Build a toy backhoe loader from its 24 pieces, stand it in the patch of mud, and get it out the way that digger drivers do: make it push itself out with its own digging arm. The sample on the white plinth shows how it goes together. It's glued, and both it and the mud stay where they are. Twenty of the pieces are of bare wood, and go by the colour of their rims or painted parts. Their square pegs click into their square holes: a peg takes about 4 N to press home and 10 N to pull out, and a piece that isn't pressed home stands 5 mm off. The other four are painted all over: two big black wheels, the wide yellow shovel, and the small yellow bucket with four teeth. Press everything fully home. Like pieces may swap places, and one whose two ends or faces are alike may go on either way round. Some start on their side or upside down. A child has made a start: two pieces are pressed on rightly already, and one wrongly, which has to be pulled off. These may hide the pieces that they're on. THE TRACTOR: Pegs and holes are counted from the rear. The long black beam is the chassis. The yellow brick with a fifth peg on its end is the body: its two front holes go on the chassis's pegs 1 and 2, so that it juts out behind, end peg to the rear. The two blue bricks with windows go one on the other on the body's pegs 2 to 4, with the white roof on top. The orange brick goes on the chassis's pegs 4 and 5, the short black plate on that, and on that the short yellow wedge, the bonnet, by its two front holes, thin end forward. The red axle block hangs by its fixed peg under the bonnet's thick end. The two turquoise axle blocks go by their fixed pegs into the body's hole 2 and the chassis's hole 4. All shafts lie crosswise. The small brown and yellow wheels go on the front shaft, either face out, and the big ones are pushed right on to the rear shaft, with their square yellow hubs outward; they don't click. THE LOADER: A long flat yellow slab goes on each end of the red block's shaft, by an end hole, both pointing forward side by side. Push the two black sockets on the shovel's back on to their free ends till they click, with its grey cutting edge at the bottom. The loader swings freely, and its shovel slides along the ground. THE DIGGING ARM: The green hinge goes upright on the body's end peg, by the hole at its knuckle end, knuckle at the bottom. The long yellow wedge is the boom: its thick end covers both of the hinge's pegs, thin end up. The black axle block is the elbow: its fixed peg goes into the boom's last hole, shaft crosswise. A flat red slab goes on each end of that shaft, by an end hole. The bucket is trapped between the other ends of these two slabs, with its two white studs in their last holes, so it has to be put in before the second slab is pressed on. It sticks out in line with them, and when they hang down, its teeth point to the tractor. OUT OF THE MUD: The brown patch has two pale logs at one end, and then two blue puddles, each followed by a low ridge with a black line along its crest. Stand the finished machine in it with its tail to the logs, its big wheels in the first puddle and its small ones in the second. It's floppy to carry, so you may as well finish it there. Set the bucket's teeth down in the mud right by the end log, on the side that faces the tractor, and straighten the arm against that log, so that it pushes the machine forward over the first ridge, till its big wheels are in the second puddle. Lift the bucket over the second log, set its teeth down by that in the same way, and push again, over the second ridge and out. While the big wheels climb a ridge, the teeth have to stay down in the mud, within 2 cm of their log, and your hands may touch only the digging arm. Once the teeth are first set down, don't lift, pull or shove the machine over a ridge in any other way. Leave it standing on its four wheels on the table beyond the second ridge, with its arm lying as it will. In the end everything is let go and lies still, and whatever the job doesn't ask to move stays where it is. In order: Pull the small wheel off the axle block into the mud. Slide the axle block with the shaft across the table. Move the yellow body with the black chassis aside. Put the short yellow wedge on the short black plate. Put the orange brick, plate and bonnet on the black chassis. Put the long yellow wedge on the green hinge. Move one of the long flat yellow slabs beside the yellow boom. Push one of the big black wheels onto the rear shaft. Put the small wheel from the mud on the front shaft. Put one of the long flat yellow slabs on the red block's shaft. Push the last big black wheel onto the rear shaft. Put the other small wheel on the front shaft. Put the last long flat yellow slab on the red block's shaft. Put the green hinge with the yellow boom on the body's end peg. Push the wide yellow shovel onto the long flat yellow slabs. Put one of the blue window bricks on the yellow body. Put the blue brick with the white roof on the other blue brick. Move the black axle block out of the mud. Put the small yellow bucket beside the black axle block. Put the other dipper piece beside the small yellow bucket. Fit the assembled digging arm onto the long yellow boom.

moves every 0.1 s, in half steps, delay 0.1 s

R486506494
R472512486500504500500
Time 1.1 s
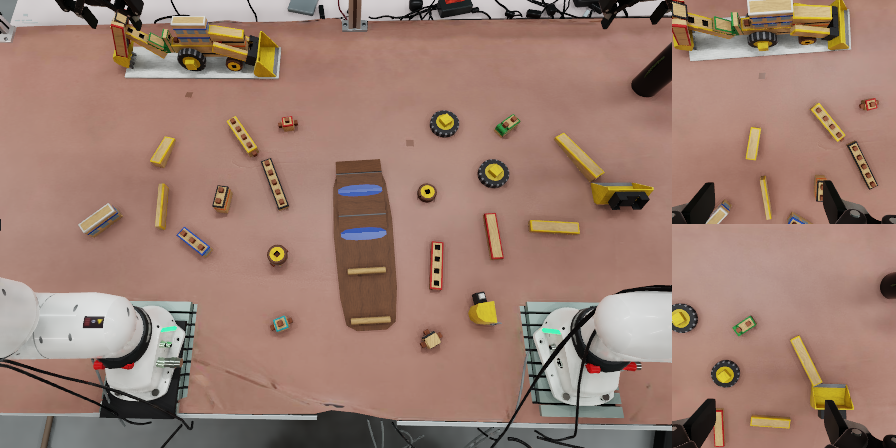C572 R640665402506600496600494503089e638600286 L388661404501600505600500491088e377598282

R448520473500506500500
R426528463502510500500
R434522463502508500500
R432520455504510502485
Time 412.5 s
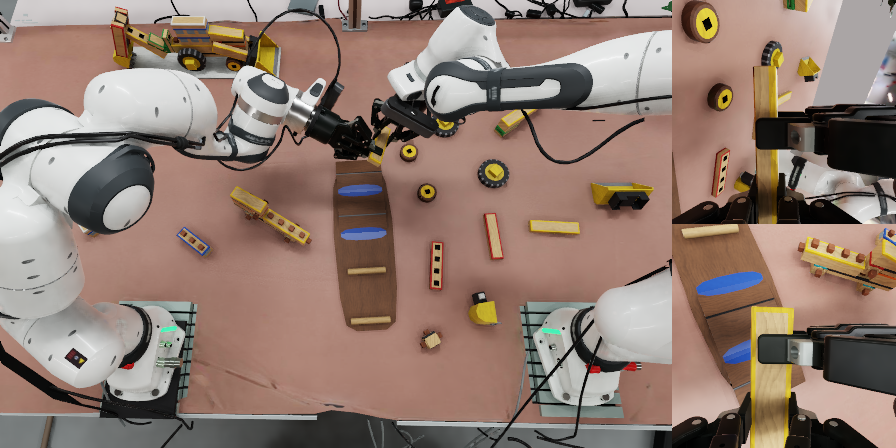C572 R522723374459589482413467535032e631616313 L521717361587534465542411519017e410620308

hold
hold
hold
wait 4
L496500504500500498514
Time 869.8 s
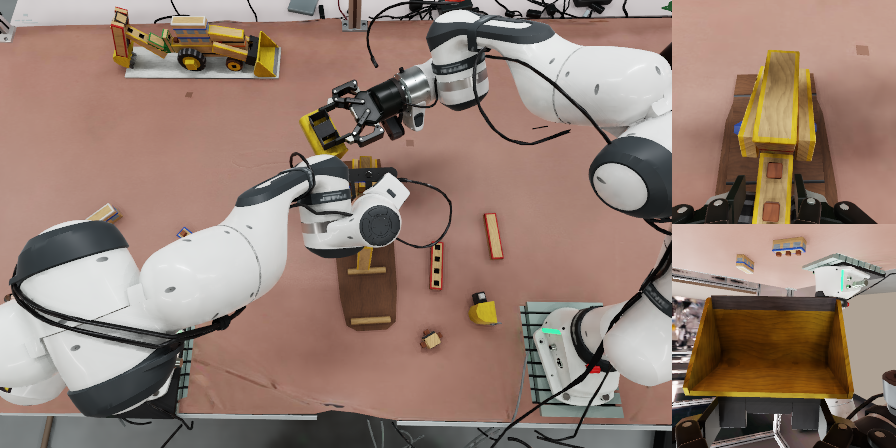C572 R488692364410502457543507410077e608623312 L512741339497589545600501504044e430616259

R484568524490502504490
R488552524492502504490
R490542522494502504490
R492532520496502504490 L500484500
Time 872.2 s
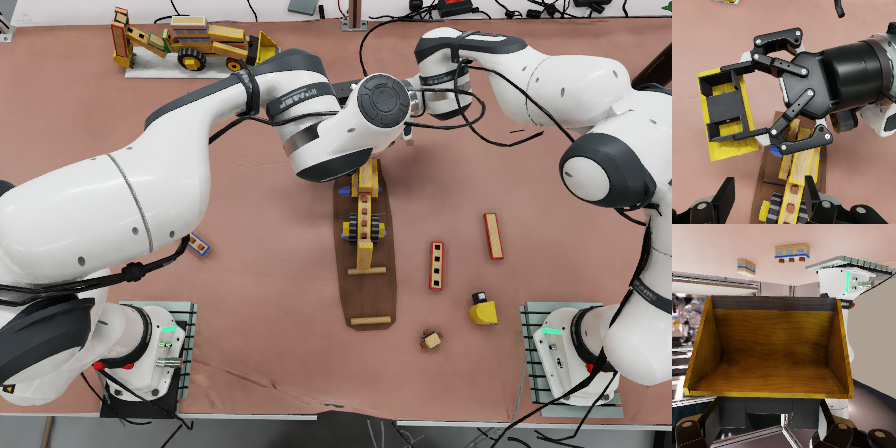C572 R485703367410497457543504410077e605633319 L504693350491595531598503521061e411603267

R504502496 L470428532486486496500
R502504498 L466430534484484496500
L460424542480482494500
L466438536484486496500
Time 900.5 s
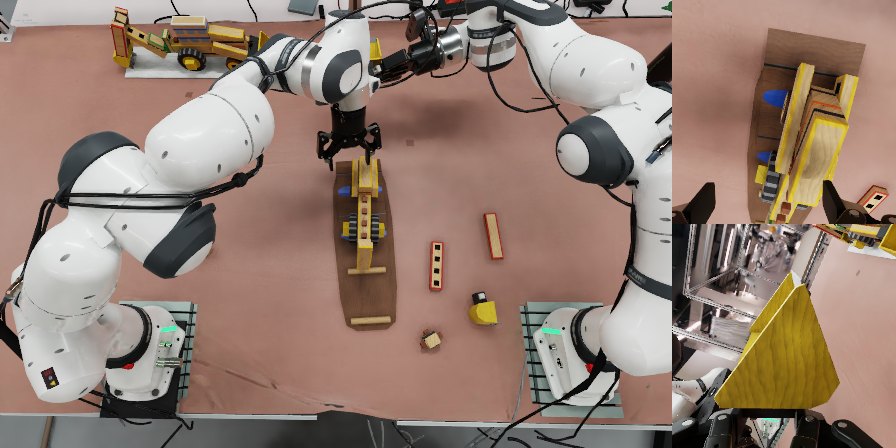C572 R513709411405511469500594533041e615648331 L504727356501591458598507519088e431628297

R492524514 L530498508500518490500
R494522512 L520496506500514490500
R494518510 L520494506500514492500
R494518510 L520494504500514492500
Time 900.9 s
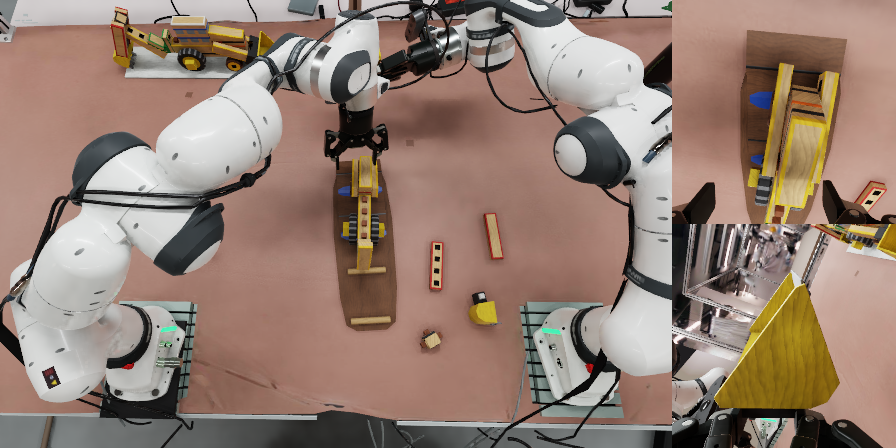C572 R513711411405511469500594533041e614649332 L507728357501591459599505513088e432632298

R494516510 L520494504498512492500
R494516510 L518496504498512492500
R494514510 L516498506500512492500
R494510510 L512496506500510492500
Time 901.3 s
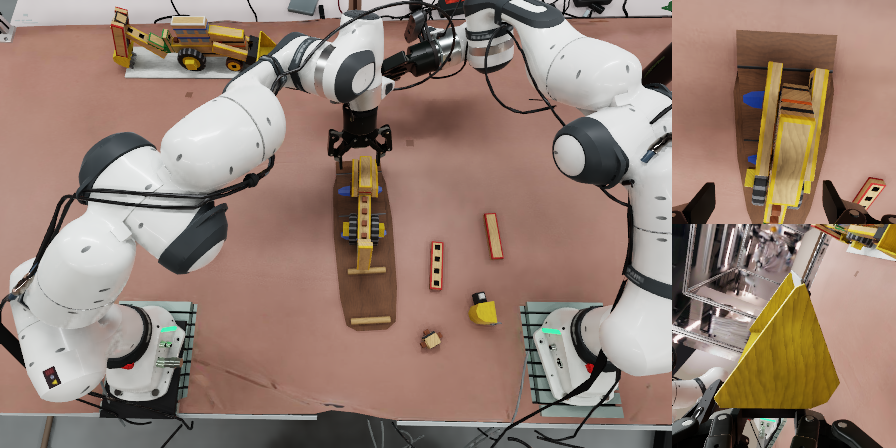C572 R512712411405511469500594534041e614650332 L509728357501591458599504510088e433633299

R496504508 L510494504500508494500
R498500506 L508492504500506494500
R500496502 L506492504500506494500
R502496500 L506492502498506494500
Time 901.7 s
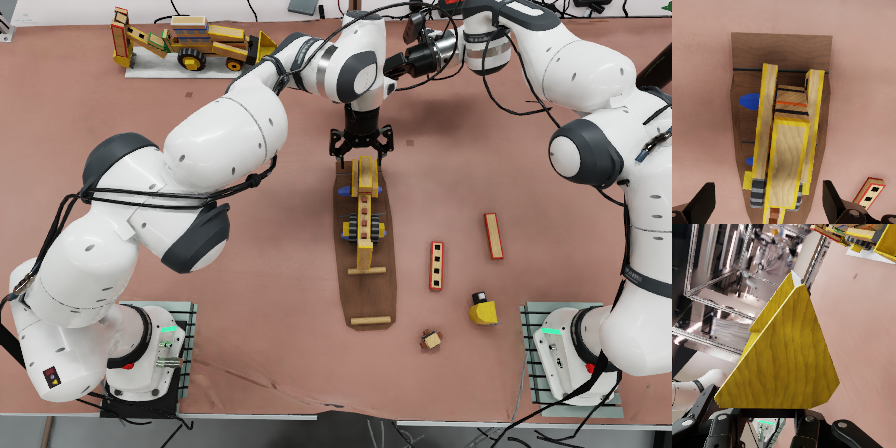C572 R512713412405510470499594534041e614652333 L510728357501591458600503508088e433634300

R502496498 L504492502498506494500
L504494502498506494500
L504496502
hold
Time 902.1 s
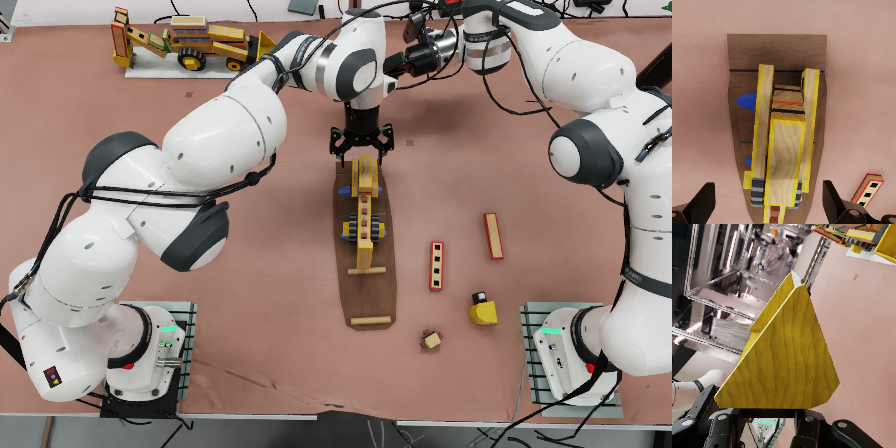C572 R512713413405510470499594534041e614652333 L510727358502591458600501506088e433634300

hold
hold
hold
hold
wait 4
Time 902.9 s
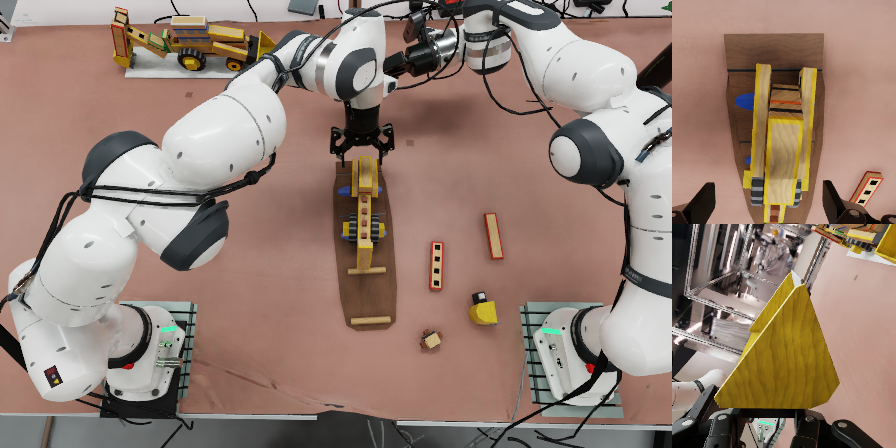C572 R512713413405510470499594534041e614652333 L511727358502591458600500505088e433634301

hold
hold
hold
hold
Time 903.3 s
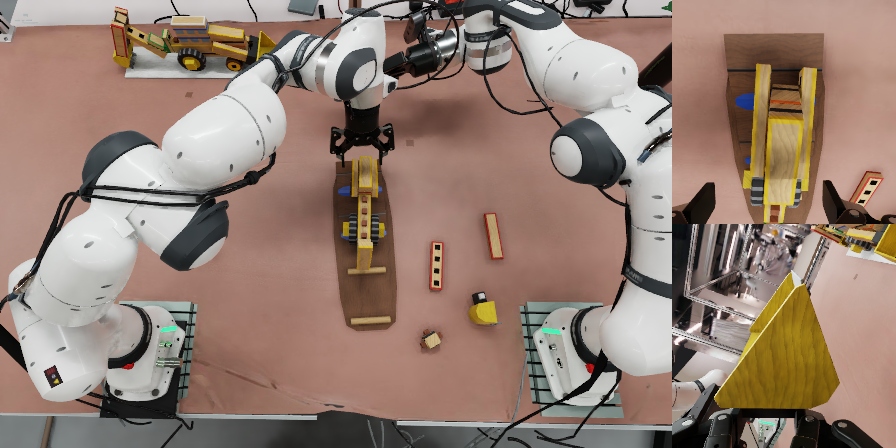C572 R512712412405510470499594534041e614651333 L511727358502591458600500505088e433635301

hold
L502506496
L504512492500502500500
L506528486500506500500
L510540478502510500500
L512550474502510500500
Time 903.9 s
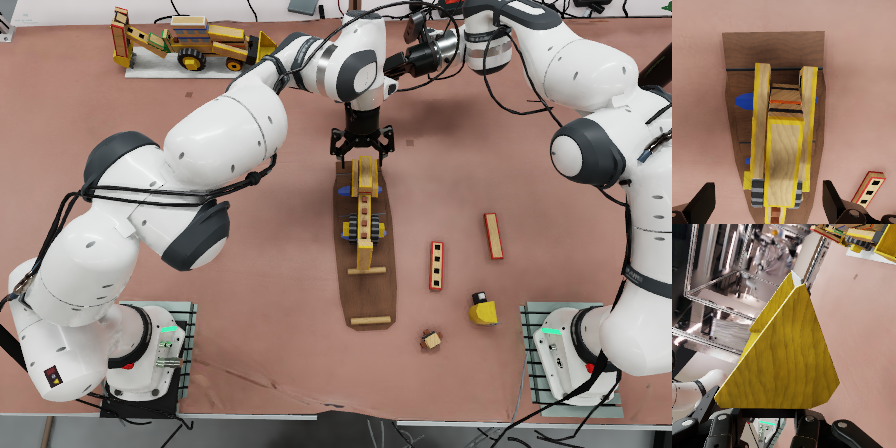C572 R512712412405510470499594534041e614651333 L511729357501590457600500503088e434635300

L514556474504512500500
L510554476504510500500
L506550480504508500500
L500540484504504500500
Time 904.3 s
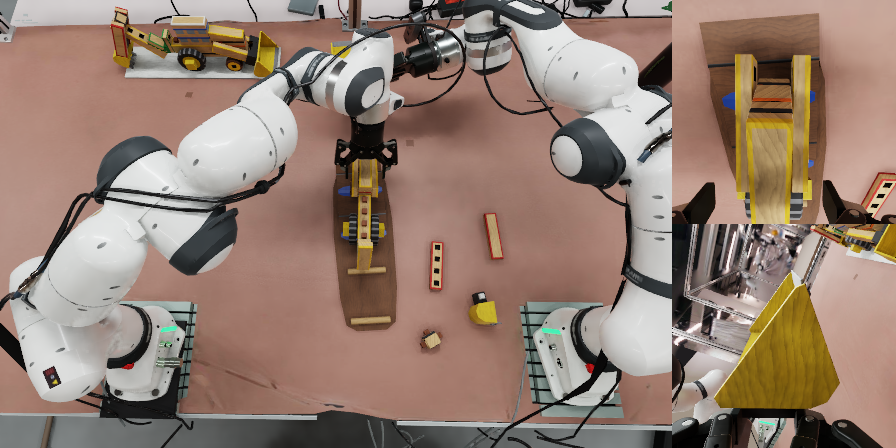C572 R512712412405510470499594534041e614651333 L513736352498590456600501498088e436638300

L498532488
L496526490
L496522490
L496518492
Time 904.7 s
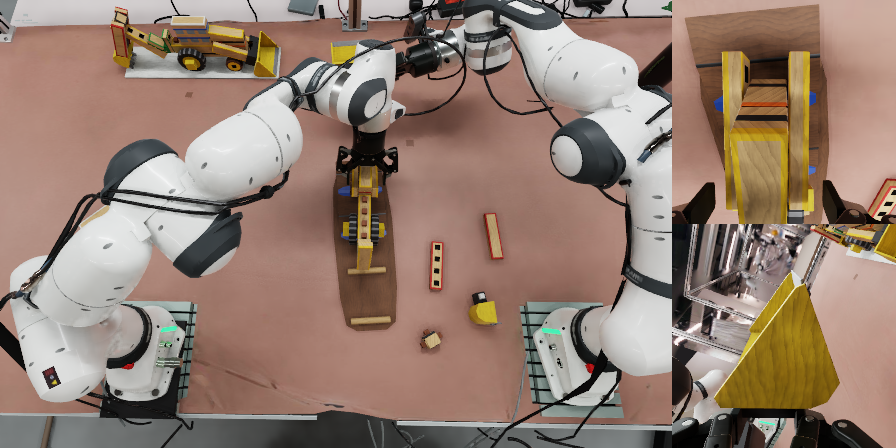C572 R512712412405510470499594534041e614651333 L513741351498590456600501497088e437640300

L496518490
L496518490
L496518490
L496516492
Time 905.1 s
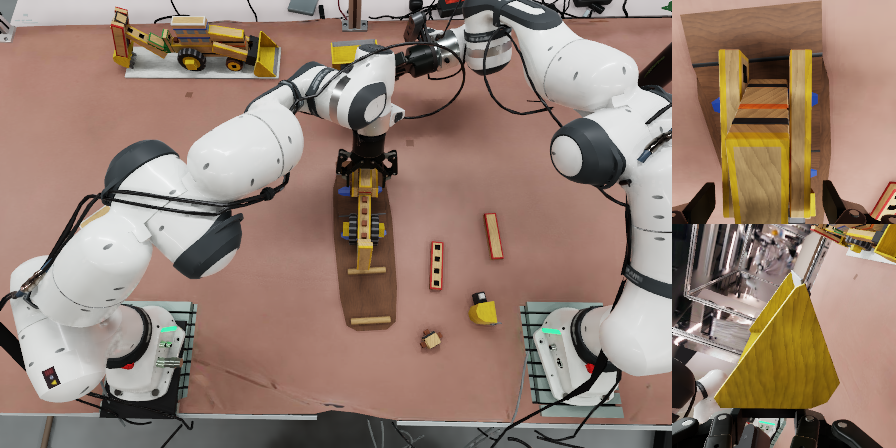C572 R512712412405510470499594534041e614651333 L513743350497590457600501497088e437640299

L496512494
L498508496
L498506496
L498506496
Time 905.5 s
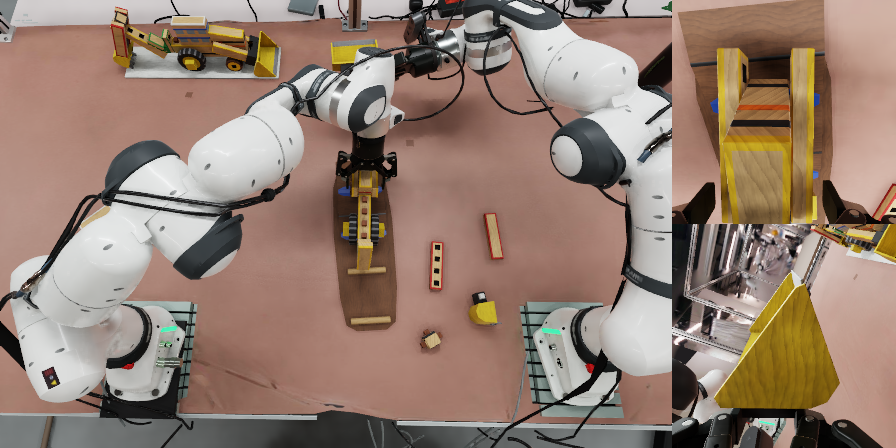C572 R512712412405510470499594534041e614651333 L513744350497590457600501497088e437640299

L496504494
L496500494
L496494494
L496488496
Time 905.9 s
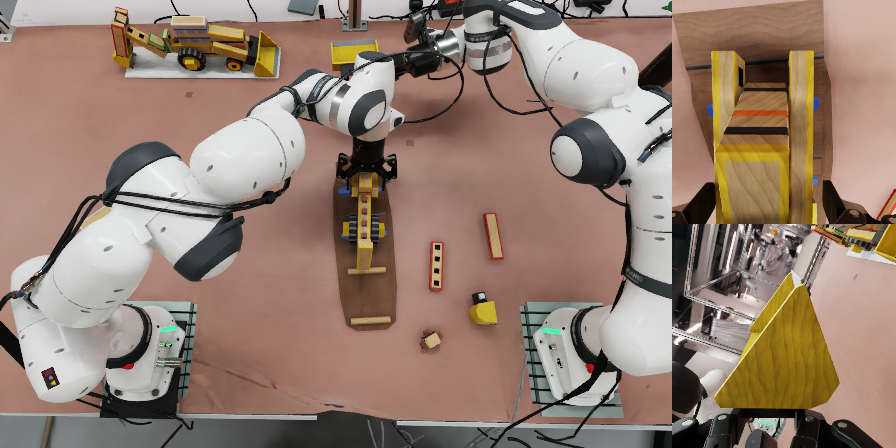C572 R512712412405510470499594534041e614651333 L513746349498591458600501497088e438640298

L496488498
L496490500
L496496500
hold
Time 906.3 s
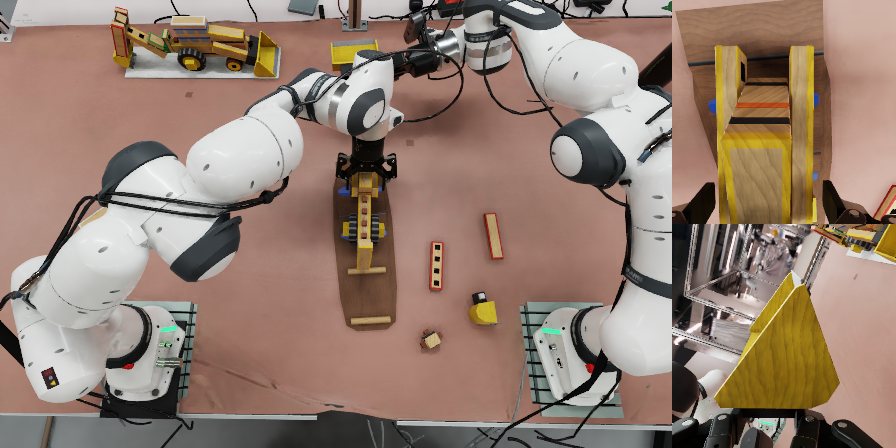C572 R512712412405510470499594534041e614651333 L513744349498591458600500497088e437638298

L498504500
L500504502
hold
L500502504
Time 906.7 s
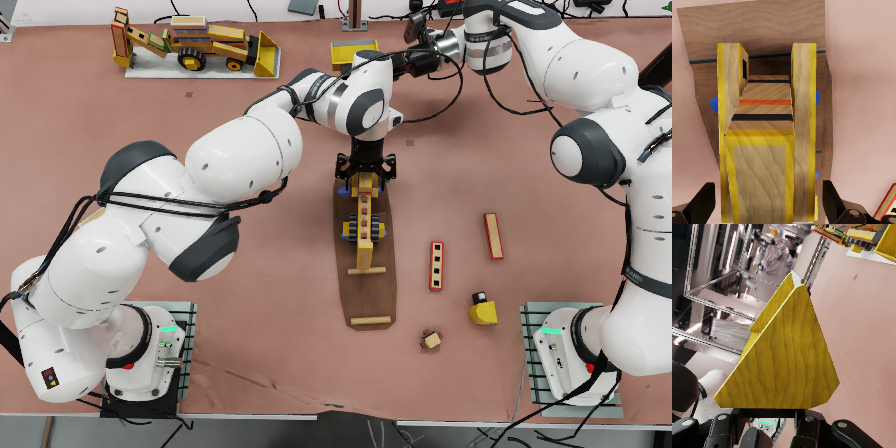C572 R512712412405510470499594534041e614651333 L513744348498591458600500497088e437638298

L500502504
L500500506
L502500506
L502500506500500500460
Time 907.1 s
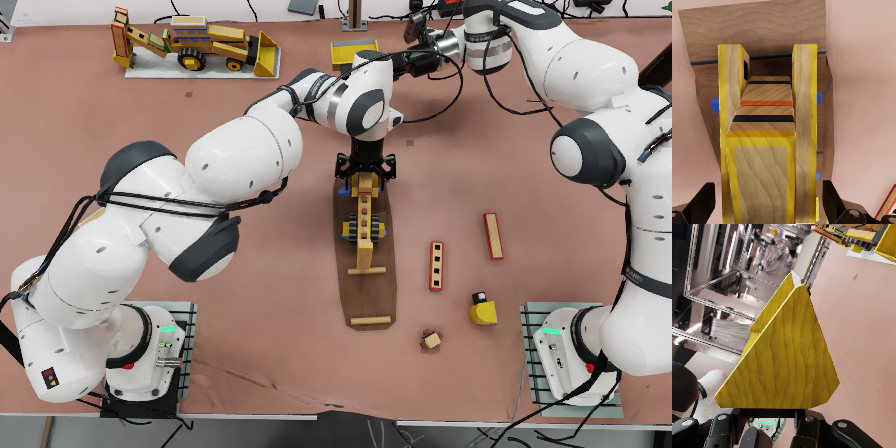C572 R512712412405510470499594534041e614651333 L513744349498591458600501497088e437638298

L502500506500500500460
L502500506500500500460
L502500506500500500460
L502500504500500500460
